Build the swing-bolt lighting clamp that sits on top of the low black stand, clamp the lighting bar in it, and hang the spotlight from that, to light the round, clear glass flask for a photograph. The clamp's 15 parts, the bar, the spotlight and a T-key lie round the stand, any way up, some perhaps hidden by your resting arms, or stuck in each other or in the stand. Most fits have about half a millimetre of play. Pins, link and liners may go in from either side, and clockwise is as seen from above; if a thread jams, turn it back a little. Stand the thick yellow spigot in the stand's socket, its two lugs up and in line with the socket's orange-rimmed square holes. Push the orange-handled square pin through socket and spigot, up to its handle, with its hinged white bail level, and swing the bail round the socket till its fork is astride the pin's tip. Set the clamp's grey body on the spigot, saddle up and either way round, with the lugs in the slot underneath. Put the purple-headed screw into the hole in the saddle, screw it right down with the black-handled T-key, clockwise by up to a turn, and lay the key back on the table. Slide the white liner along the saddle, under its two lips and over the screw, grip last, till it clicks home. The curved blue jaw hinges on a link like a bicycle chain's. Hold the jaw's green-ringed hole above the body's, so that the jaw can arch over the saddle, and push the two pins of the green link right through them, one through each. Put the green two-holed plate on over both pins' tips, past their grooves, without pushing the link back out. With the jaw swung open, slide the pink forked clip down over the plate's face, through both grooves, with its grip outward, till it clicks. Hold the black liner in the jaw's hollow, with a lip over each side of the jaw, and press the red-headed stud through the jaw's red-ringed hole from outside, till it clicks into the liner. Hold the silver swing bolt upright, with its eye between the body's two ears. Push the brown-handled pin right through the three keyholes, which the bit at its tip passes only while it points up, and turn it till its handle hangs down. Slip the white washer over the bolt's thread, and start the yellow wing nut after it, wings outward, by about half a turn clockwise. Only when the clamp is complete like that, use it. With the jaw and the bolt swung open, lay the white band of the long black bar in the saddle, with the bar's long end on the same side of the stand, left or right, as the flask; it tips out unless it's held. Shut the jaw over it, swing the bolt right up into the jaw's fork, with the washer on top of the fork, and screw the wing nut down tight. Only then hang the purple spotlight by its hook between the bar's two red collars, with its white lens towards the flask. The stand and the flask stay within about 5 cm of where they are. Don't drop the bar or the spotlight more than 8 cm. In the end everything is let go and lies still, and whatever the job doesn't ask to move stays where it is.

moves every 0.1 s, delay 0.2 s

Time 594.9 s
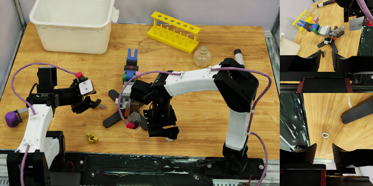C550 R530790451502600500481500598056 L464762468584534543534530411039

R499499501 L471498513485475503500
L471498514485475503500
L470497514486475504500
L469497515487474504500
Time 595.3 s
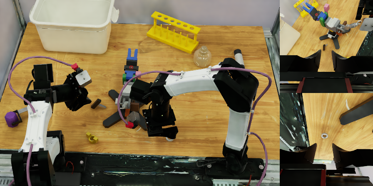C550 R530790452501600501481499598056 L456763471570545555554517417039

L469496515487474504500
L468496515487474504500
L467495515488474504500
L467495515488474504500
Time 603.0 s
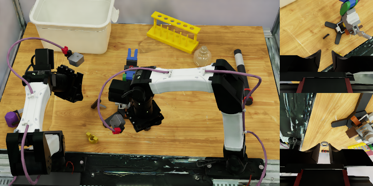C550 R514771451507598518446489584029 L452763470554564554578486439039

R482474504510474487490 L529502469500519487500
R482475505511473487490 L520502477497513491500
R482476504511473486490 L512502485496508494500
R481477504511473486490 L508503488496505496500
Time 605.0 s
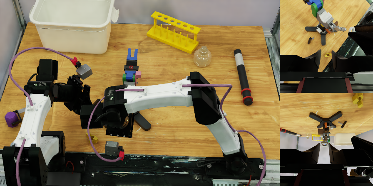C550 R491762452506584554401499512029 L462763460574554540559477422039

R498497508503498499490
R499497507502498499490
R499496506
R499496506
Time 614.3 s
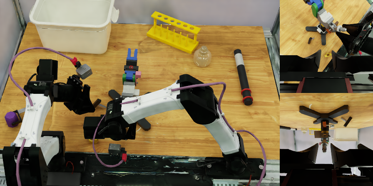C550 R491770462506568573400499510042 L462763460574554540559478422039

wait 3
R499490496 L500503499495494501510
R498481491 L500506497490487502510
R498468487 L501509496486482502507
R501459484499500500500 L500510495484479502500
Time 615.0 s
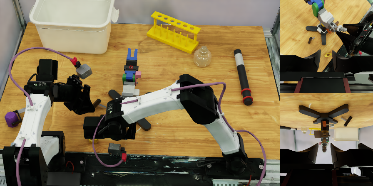C550 R491768462506568573401497510042 L462764460571556541562476425048

R504469485 L498508498487482501500
R511477490494504501500 L497509499486480502500
R516484495490510504500 L497509498486479502500
R517486496485514510500 L498510497484478503500
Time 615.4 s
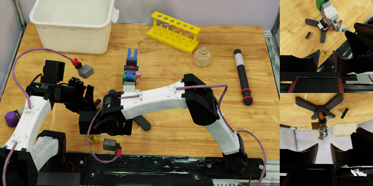C550 R489758459504568573401494512042 L462766458563564544574468441049

R517487497483516513500 L498511497483476502500
R519493497481517514500 L497512497482474503500
R520492495480517516500 L497512497482474503500
R518490493480517518500 L497511496482474503500
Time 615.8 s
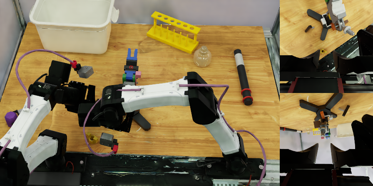C550 R491757460507576565404487525042 L463769457555571544583463457049

R516488492480517520500 L496510496482473503500
R514489491480517520500 L495509496482473504500
R514492491480517520500 L496508495483474504500
R512493490480517520500 L496506496483474504500
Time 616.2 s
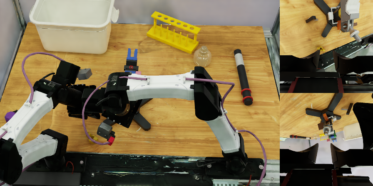C550 R496756461505585552413478544042 L463773455543581540590461483049

R511494490480517520500 L497503496484474503500
R511496490480516521500 L498501497485474503500
R509499490480516521500 L499502496485475503500
R508500489480516521500 L499502495485476503500
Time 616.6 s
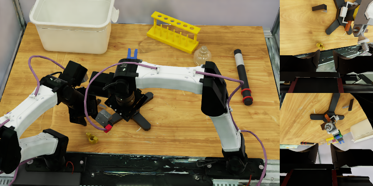C550 R500755462500592539426474562042 L463776453531589533593464510049

R504499489480516522500 L498503495485476504500
R503500489481516523500 L498502495485476504500
R502499489481515523500 L498502495485476504500
R501499489481515523500 L498502494484476504500
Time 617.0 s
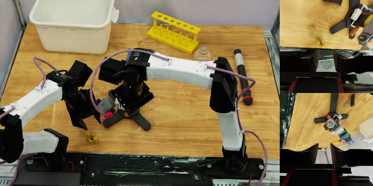C550 R506756462491596525445474579042 L463780452521595522588472538049

R498497489481515524500 L498503494484476504500
R497498489481515524500 L498503493485477504500
R497498489481515525500 L498502494485477504500
R496497490482515525500 L498500494486478503500
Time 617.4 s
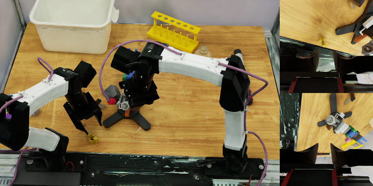C550 R509757463481597515462478590042 L463783450514598510581482556049

R495496490482514526500 L499500494486479503500
R493496491482514526500 L500499493487481502500
R493496491482514526500 L500499493488483502500
R492496491483514526500 L501504494491487502500
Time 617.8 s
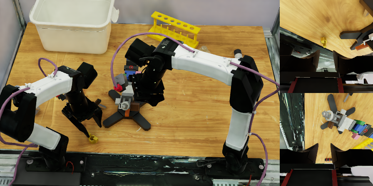C550 R513759463468594507482487598042 L463785450510599501569492572049

R492495491483513527500 L501510495493491501500
R491493492484513527500 L501508495496495501500
R490492493484513528500 L500506494497497501500
R489492494484513528500 L499502494497497501500
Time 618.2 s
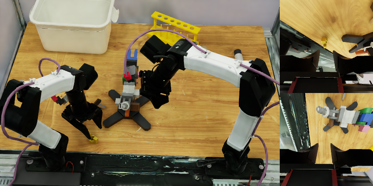C550 R516762463454589501503500600042 L463787450510599495563498578049

R490492494484512528500 L498501493497498501500
R490492495485512528500 L498501492497499501500
R490491495486512528500 L497501492497499501500
R490490495486512528500 L498501492497499501500
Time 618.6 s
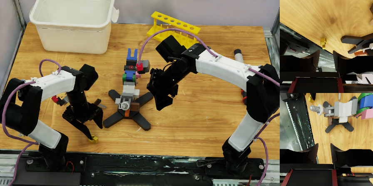C550 R519765463439579500523518596042 L464788450510599496562497579049

R491489496487512528500 L498500494
R491489498487511528500 L498500495
R492490498488511528500 L498499496
R492490498488511528500 L499499497
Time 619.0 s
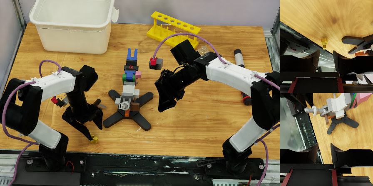C550 R522768464427568503537536586042 L463788449509599494561499579049

R493490498489511528500 L500499498
R494490499489511528500
R494490501491510527500
R492486500495505523500
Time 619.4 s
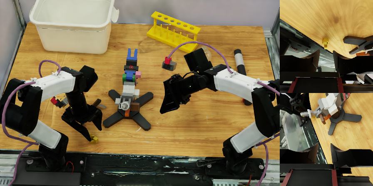C550 R524771464419558508544552573042 L463788448509599494561500580049

R491485499498502520500
R490484499501499518500
R493488498501499516500
R494491497501499514500
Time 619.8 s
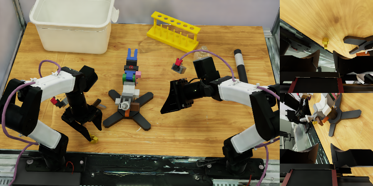C550 R524774465413547514545564562042 L463788448509599494560500580049

R495492497501498513500
R495493496501498513500
R496493496502497512500
R495492495502496510500
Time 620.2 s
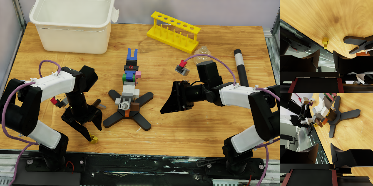C550 R525775466411543518545569557042 L463788448509599493561500580049

R494490495503495509500
R494488494504494508500
R495490493504494507500
R495491492503493506500
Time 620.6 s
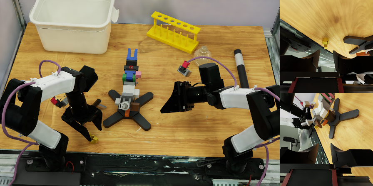C550 R524775466410540519544570556042 L463788448509599493561500580049

R496492492503493506500
R496492493503494505500
R497494494502495504500
R498496496502497502500
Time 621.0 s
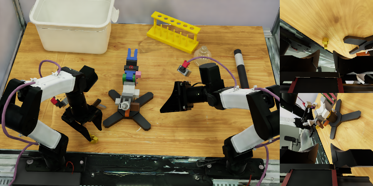C550 R524774465409537517540571558042 L463788448509599493561500580049

R499497498
hold
hold
hold
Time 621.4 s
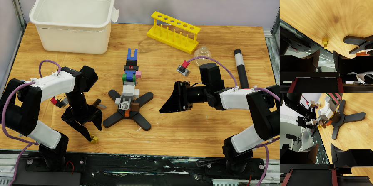C550 R523773464407535515536571560042 L463788448509599493561500580049

hold
hold
hold
hold
R500502500
